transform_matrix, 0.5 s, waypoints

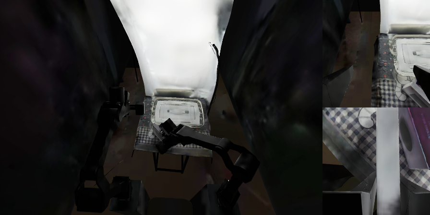R 271 38 71, 31 29 -91, 67 -74 -1, 16. L 356 250 294, 78 1 -63, 1 -100 0, 86. Camera -116 48 833, 66 4 -75, 5 -100 -1
right matrix: 0.678 0.668 0.306 0.271 0.601 -0.744 0.293 0.038 0.424 -0.015 -0.906 0.071; gripper: 0.016
left matrix: 0.631 0.008 0.776 0.356 0.006 -1.000 0.005 0.250 0.776 0.002 -0.631 0.294; gripper: 0.086

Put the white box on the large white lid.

right matrix: 0.678 0.668 0.306 0.271 0.601 -0.744 0.293 0.038 0.424 -0.015 -0.906 0.093; gripper: 0.000
